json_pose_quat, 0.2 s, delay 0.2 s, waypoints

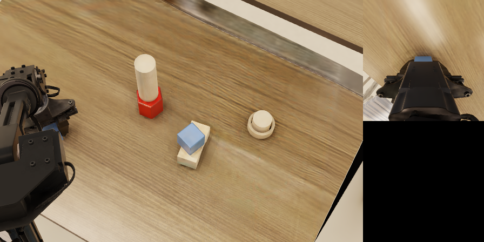R 223 207 24, 0 -1 -100, 81 -59 0, 29. Camera 12 -138 848, 36 20 -91, 48 -87 0
{"arm": {"position": [0.223, 0.207, 0.024], "rotation": [0.004, 0.891, 0.455, -0.002], "gripper": 0.029}}

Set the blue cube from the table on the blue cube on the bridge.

{"arm": {"position": [0.230, 0.204, 0.049], "rotation": [-0.003, 0.893, 0.450, -0.001], "gripper": 0.000}}
